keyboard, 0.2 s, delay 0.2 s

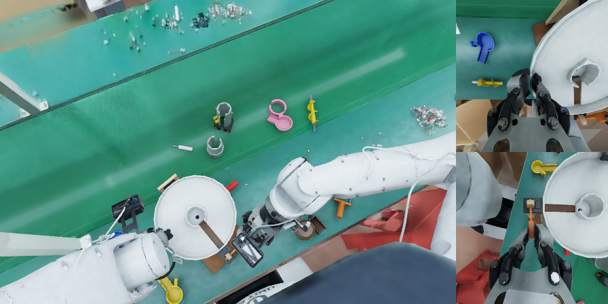R 44 742 17, -48 76 -43, -68 -1 74, 10. L -186 759 26, -9 97 24, 89 -3 46, 4. Camera 910, 0 95 33, 100 0 0

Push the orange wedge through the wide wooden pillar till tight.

R> s1 x3 L> d1 z15
